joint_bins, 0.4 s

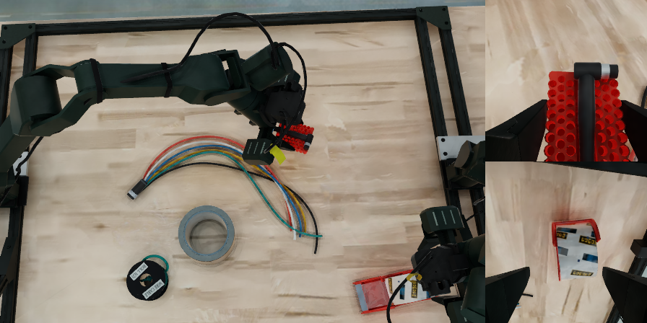R joints 62 72 50 -57 7 55, -193 -332 114, -10 20 -97, -99 -10 8, 80. L joints 15 132 104 -24 24 26, 78 -118 86, -25 -64 -72, -94 35 1, 53. Camera -234 -5 953, 29 -1 -96, -4 -100 0

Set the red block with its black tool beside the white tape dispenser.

142 143 139 115 127 129 255 128 128 128 128 128 128 38
